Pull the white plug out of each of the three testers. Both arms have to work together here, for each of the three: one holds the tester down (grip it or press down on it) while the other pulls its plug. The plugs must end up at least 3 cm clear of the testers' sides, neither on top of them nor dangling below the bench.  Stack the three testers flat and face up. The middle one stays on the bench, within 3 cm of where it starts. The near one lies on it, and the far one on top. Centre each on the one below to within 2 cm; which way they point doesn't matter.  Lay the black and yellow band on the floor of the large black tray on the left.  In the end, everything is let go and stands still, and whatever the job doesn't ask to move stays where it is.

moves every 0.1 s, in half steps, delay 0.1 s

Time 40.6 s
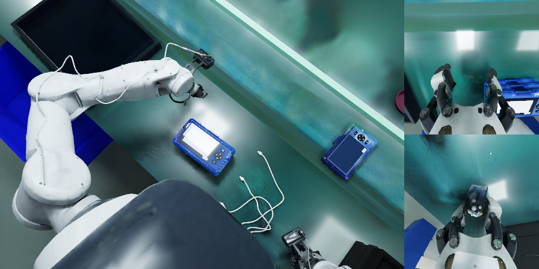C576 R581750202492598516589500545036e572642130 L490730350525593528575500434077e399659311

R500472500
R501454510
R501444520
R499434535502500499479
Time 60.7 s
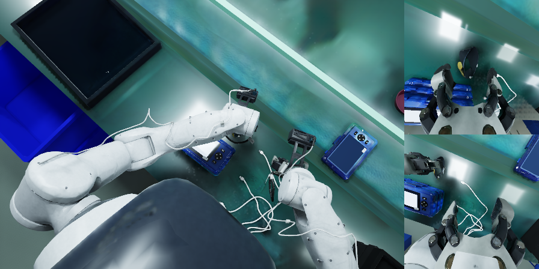C576 R565709277516589543594499467081e581659177 L533739319518595524593491465077e447688283

R503498495 L502502493
hold
hold
hold
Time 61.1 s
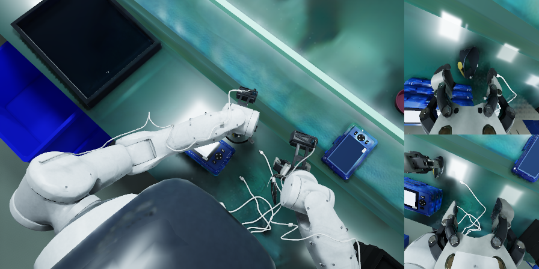C576 R565709277515589544595499468081e581658175 L534739317519596522593490465077e447688281

hold
hold
hold
hold
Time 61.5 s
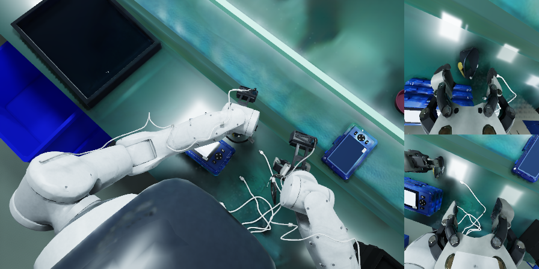C576 R565709277515588544595499468081e581658175 L534739318519596522593490465077e448689280

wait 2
L504518507
L506538516499502498500
L506548519
L504548520499502498500e517502477
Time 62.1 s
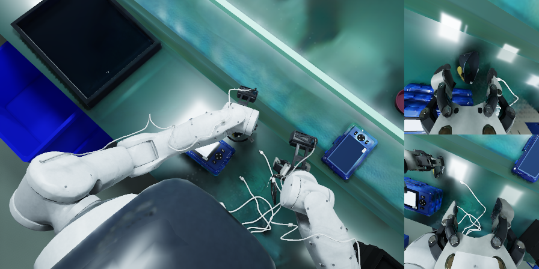C576 R565709277515588544595499468081e581658175 L535745320520596522593489464077e449689278

L503536513e516502478
L501526504
L500516503
L503512500
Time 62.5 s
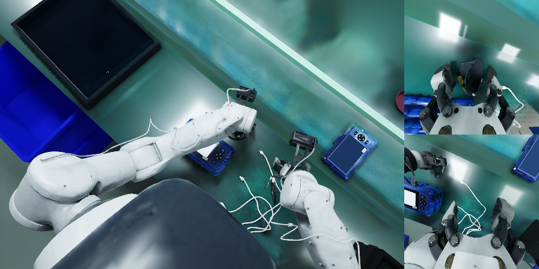C576 R565709277515588544595499468081e581658175 L535750322520596522592489463077e451689276

L503506500500500500495
L502502499500500500495
L501498502500500500492
L501498502500500500492
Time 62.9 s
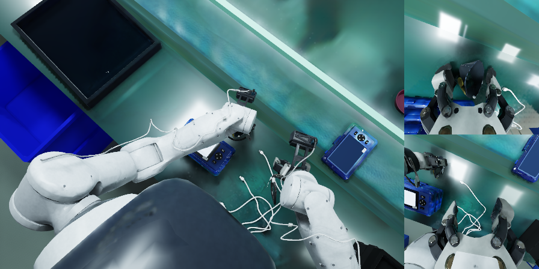C576 R565709277515588544595499468081e581658175 L535752322520596521592489463073e451689275

L501498502500500500492
L503496500502500499492
L503498500502500499492
L501500502500500500492
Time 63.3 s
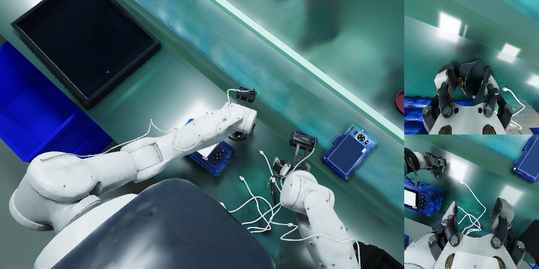C576 R565709277515588544595499468081e581658175 L535751322520595522592489463061e451689276

L499502498500500500492
L499502498500500500495
L499502498500500500495
L497490500498500501506
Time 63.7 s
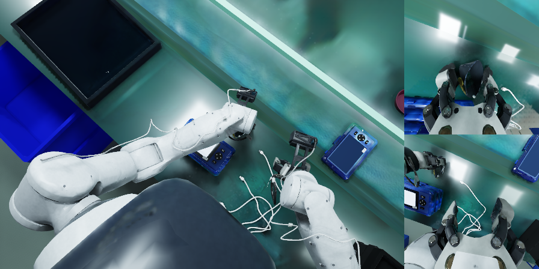C576 R565709277515588544595499468081e581658175 L536751322520595522592489463060e451689276

L497476500
L497462508e499502498
L495454515503500497506e497502500
L489458518
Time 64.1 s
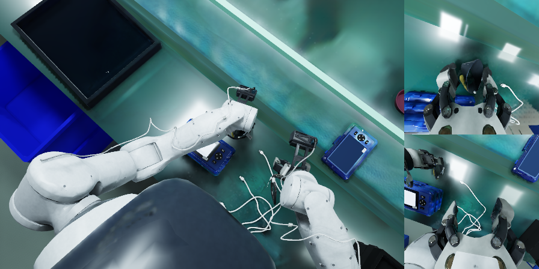C576 R565709277515588544595499468081e581658175 L534747322519596521592489463056e451689276

L478464524502500499506
L500500500500500500500
L500500500500500500506
L497496497
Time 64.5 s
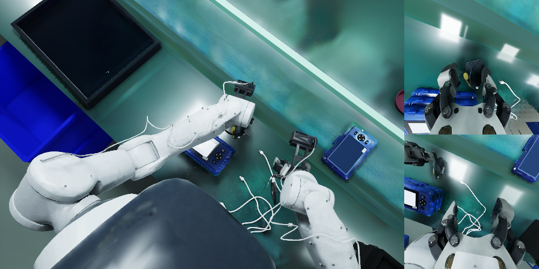C576 R565709277515588544595499468081e581658175 L533743323520596520592489463051e449689277

L495490510502500499506
L500496506
L501498504500500500506
hold
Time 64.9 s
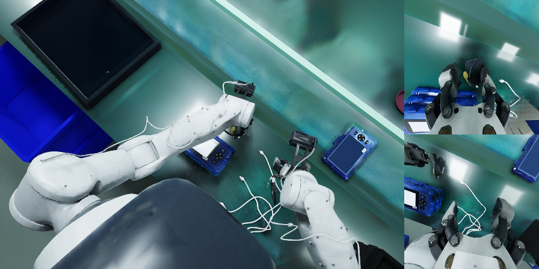C576 R565709277515588544595499468081e581658175 L532743324520596520592489463047e449689277

L501496504502500499506
L501496502
L501498502500500500506
hold
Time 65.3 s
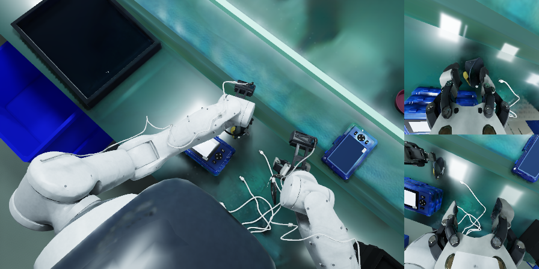C576 R565709277515588544595499468081e581658175 L532742324520596521592488463044e449689277

L500500500500500500506
hold
L500498500500500500506
hold
